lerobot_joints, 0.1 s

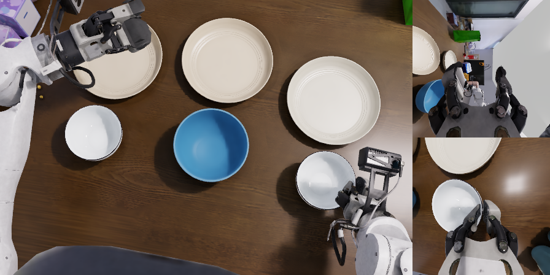R joints -101 -46 83 -116 -42 25 45, 383 -295 51, 61 10 -78, -3 -99 -15, 5. L joints 61 -79 -93 -79 -11 9 -61, 560 134 283, 57 -82 0, 0 0 100, 67. Camera 189 -35 1025, 25 4 -97, 16 -99 0
{"right_j1.pos": -101.0, "right_j2.pos": -46.0, "right_j3.pos": 82.6, "right_j4.pos": -116.4, "right_j5.pos": -42.2, "right_j6.pos": 24.6, "right_j7.pos": 44.8, "right_grip.pos": 4, "left_j1.pos": 61.3, "left_j2.pos": -79.4, "left_j3.pos": -93.2, "left_j4.pos": -79.1, "left_j5.pos": -10.8, "left_j6.pos": 8.6, "left_j7.pos": -60.6, "left_grip.pos": 56}

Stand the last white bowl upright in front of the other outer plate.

{"right_j1.pos": -101.2, "right_j2.pos": -46.1, "right_j3.pos": 82.7, "right_j4.pos": -116.3, "right_j5.pos": -42.3, "right_j6.pos": 24.3, "right_j7.pos": 44.2, "right_grip.pos": 30, "left_j1.pos": 61.3, "left_j2.pos": -79.4, "left_j3.pos": -93.2, "left_j4.pos": -79.1, "left_j5.pos": -10.8, "left_j6.pos": 8.6, "left_j7.pos": -60.6, "left_grip.pos": 57}
